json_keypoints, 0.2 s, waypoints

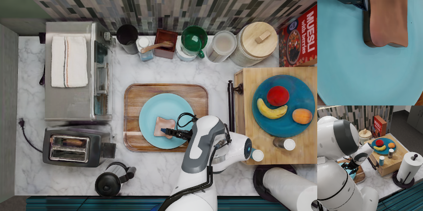R 426 8 72, 12 65 -75, 14 74 66, 88. Camera 482 39 1088, 5 1 -100, 0 -100 -1
{"arm": {"points": [411.5, -70.2, 161.8, 418.3, -31.6, 36.2, 433.3, 47.8, 107.8]}}

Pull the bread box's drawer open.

{"arm": {"points": [405.6, -85.7, 174.4, 412.5, -52.5, 47.2, 431.4, 29.3, 115.8]}}
